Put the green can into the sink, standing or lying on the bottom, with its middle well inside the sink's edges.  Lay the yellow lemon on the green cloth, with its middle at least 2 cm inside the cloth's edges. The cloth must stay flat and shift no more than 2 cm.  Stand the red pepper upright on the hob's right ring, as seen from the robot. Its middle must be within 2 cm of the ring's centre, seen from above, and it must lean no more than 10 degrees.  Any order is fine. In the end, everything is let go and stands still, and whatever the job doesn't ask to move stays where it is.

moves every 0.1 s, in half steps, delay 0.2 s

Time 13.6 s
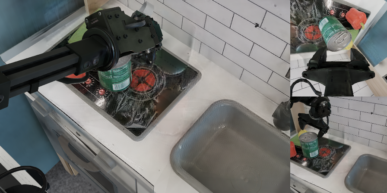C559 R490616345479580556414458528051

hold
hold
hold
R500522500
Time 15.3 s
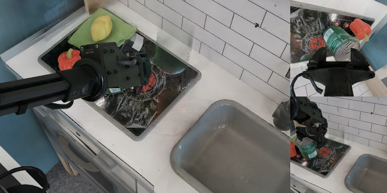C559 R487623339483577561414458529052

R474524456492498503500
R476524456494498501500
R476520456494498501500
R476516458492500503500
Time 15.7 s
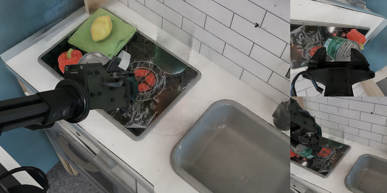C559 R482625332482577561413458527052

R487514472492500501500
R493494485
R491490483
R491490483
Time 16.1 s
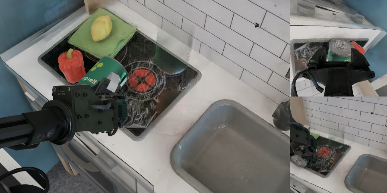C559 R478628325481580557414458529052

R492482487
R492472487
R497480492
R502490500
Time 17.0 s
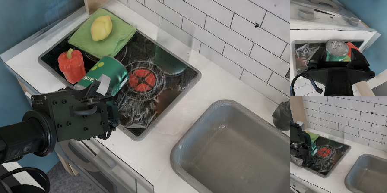C559 R476625321481581555415458532052

R501498561442508474500
R495500574438504472500
R493504574434502473500
R492506558450500480500
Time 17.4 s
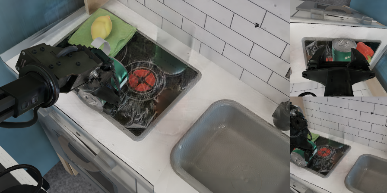C559 R479624328498596527417484553052

R491508542467498488500
R494504523482498493500
R494502513493498497500
R495502505
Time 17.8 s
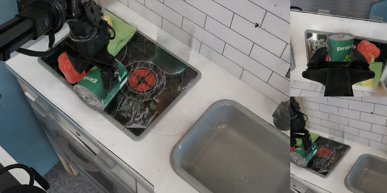C559 R479625337510599495418510556052

R495502505
R495502505
R497500505
R497500505
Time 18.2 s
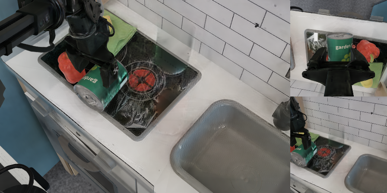C559 R479625337510599494418512556052

hold
hold
hold
hold
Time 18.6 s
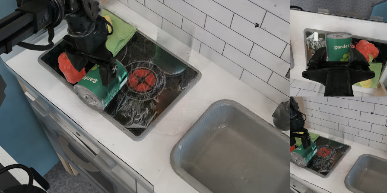C559 R478625338510599493417512555052

R502510500
R503524495
R503528495
R503526495
R503524493
R503518493
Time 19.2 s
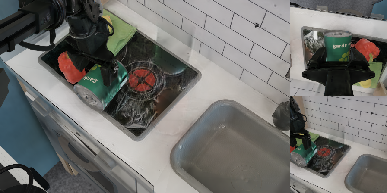C559 R479628339511599495417512555052

R516514489498504500500
R530512485496506499500
R544512482493506495500
R557510480493508493500
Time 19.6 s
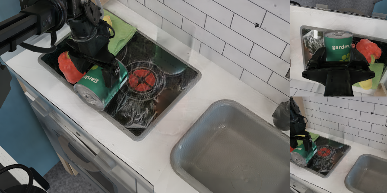C559 R479629339512599496417513554052

R569510476490510492500
R569512476490510492500
R567512476491510494500
R567512476489512494500
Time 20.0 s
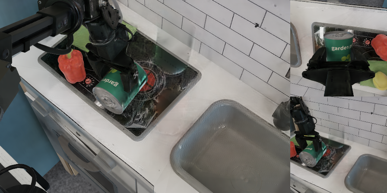C559 R489629337518598492420520557052

R567512476489512494500
R566514474491510494500
R566512472491510494500
R564514470491510495500
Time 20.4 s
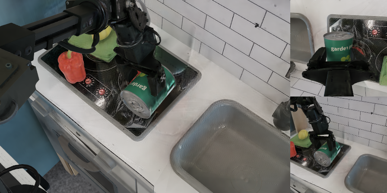C559 R501629334524596486425528560052

R557512467491508497500
R549512465494506499500
R542512464496506501500
R535510467
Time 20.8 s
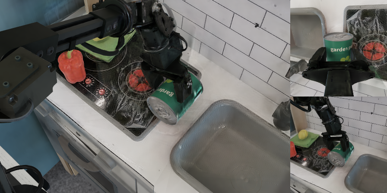C559 R512630331528594481429534562052

R526504475509502515500
R526500475521502527500
R524500473526506530500
R524500473525506528500
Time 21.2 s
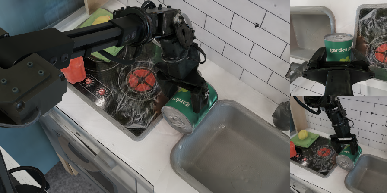C559 R517630327522596483426528561052

R522500474525506528500
R524500473526506530500
R525504469524506530500
R525506469524508530500
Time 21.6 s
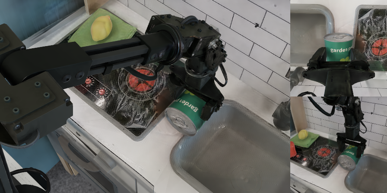C559 R520630325501600502423500563052

R525508471524506530500
R527510469523506528500
R527512469523506528500
R527514469524506530500
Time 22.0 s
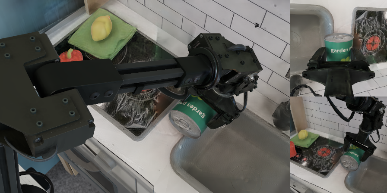C559 R523629322480596520426472561052

R527518469521506529500
R523520471521506527500
R518528476518504521500
R517534479513504518500
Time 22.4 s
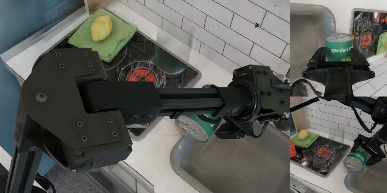C559 R526630319461585535434448554052

R511540482506502513500
R510546486503504508500
R506554487
R502558487
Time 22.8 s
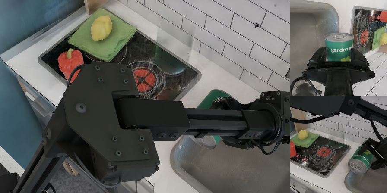C559 R531631316456578544440438550052

R495552495496498503500
R496546499496498499500
R494542499490496492500
R493540497485496484500
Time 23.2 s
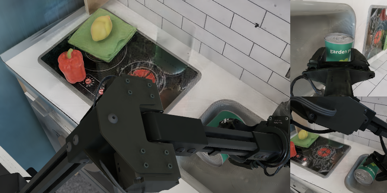C559 R534641312458580543441440554052

R495522495478496480500
R499506492475498476500
R509500484475498474500
R514500475479498475500
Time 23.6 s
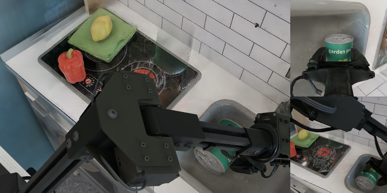C559 R535647311468589533434454559052

R512504476484500480500
R510506476488502488500
R508508476488502490500
R508508476490500492500
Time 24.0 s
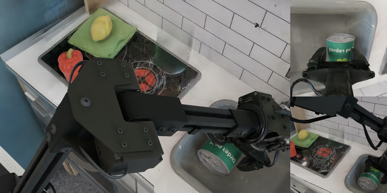C559 R537645310481596520427473562052

R506510477490500492500
R508512476490502492500
R508510474490502492500
R502512477493500495500
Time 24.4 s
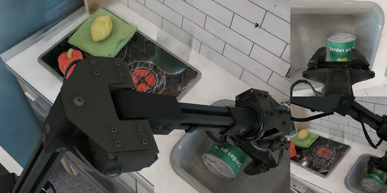C559 R539645308488598515425482564052

R497512484
R496514487
R495514485
R495514485
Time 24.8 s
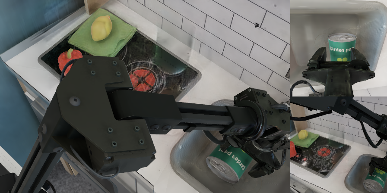C559 R541645307492599512425486565052

R496514487
R496514487
R495514485
R495514485
R496494487
R496474487
R495452485491502495500
R498434488490504488500
R501420496489502484500
R499420496489500484500
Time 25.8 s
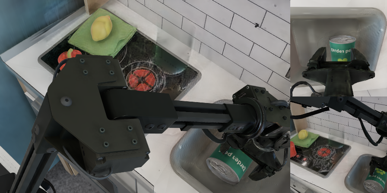C559 R540640304493600507425490566052

R498452502494498489500
R498480502
R500494498
R500496498
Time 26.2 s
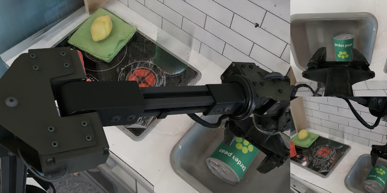C559 R539630303500600500425500567052

R500496498
R500496498
R500496498
hold
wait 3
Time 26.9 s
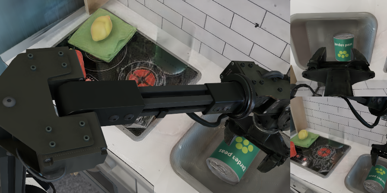C559 R539629303501600500425500567052

R474496515500492500500
R451492531500482502500
R453490533500482500500
R451492535500480500500
R442490537500478500500
R436488542500476500500
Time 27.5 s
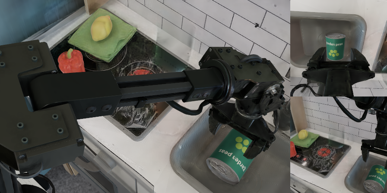C559 R533627308501600500420500560052

R459494530502484500500
R458496528502484500500
R445496534500480500500
R435492544500476500500
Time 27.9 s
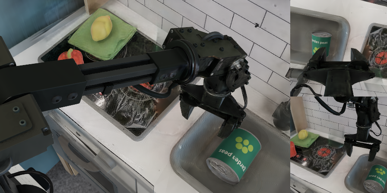C559 R523624314501600500413500550052

R457496530500484500500
R458500526502486500500
R445502532500482500500
R432500542500476500500
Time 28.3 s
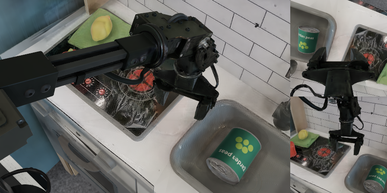C559 R513623320501600501408501539052

R457500530500482500500
R458502528500484500500
R445504532500482500500
R432504541502476500500
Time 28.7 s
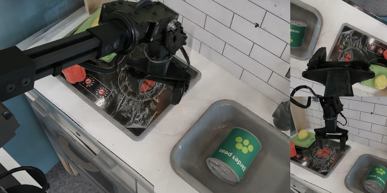C559 R504623326501600500404501528052

R456504528502482500500
R458504526500484502500
R445504534500482502500
R430504541500476500500
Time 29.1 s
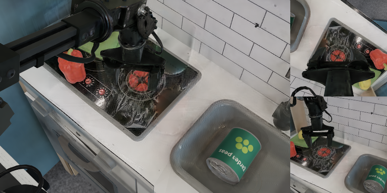C559 R494623332501600501401501516052

R452504527500484502500
R458504528500484502500
R445506534500482502500
R436506538500480502500
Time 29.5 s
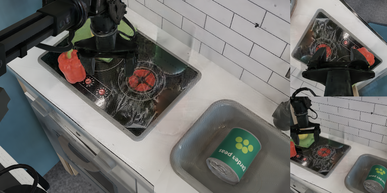C559 R484623338501600501400501504052

R451504533500484502500
R460504527500488502500
R464506525500490502500
R463506523500488502500
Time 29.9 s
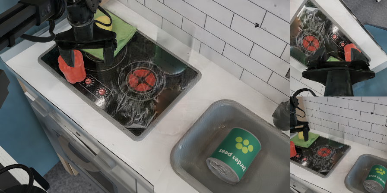C559 R475623343501600501400501493052

R469506520500490502500
R475504519500494502500
R478504514498494500500
R480504514
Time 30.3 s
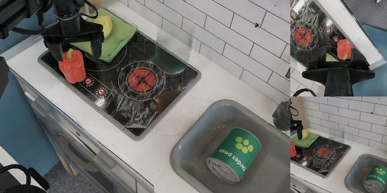C559 R470624347501600501401501486052

R482506511498496502500
R484506511500494502500
R482504511
R485504509
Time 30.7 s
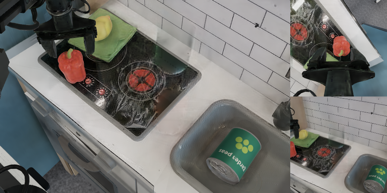C559 R467624349501600501401501484052

R491504506
R494504503
R494504503
R494504503
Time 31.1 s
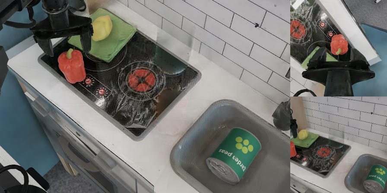C559 R465624349501600501402501482052

R497504505
hold
hold
hold
hold
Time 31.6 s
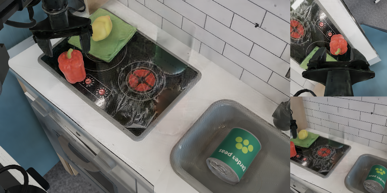C559 R465624350500600501402501482052

R504516497
R506530497
R503524495
R503524491
R503526493
R503528493
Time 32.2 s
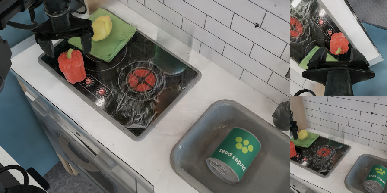C559 R465627351501600503402501482052

R503524493
R503518491
R503516491
R503518493
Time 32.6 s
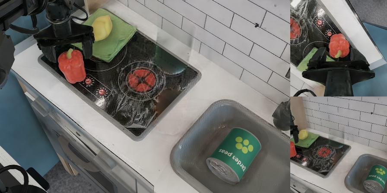C559 R465631351501600503402501482052

R503520493
R503516493
R503510493498498500484
R503506493498498500484
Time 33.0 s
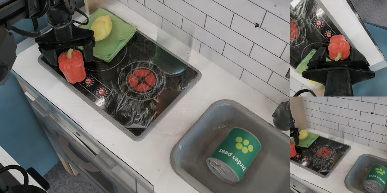C559 R465633351501600503402501482052

R503506493498500500491
R505506493498500500494
R505506493498500500494
R503506493498500500494
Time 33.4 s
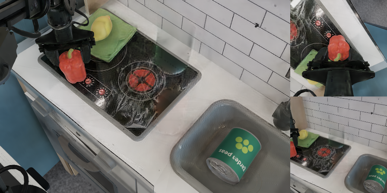C559 R465633351501600503402501482043

R501504496498500500504
R499502496
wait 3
R512472498
R526442495
R548452498
R574468503508504499500
R584476505508504499500
R584478503506504497500
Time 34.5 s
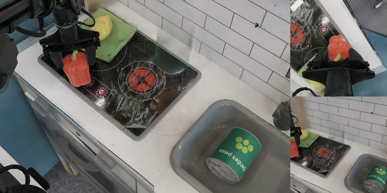C559 R469631347499600498402499479042

R584482503504506497500
R580486502504506497500
R555490502
R547498502
